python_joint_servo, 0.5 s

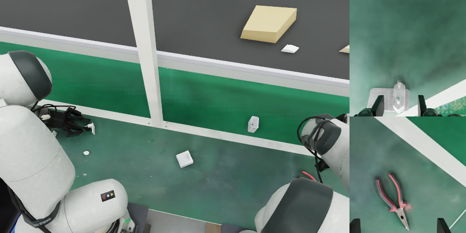R joints -61 -22 35 -160 4 146 -68, 330 -480 174, 0 -19 -98, 59 -79 15, 89. L joints 33 29 19 -130 -55 113 -20, 358 488 30, 29 -67 -68, 91 41 -1, 44. Camera 5 15 950, 46 9 -89, 20 -98 0
right.servo_j([-1.070, -0.391, 0.606, -2.785, 0.072, 2.543, -1.189])
right.gripper.move(0.089)
left.servo_j([0.582, 0.504, 0.334, -2.261, -0.959, 1.981, -0.346])
left.gripper.move(0.044)

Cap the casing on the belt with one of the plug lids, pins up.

right.servo_j([-1.070, -0.389, 0.606, -2.785, 0.072, 2.543, -1.189])
left.servo_j([0.575, 0.513, 0.332, -2.267, -0.963, 2.013, -0.317])
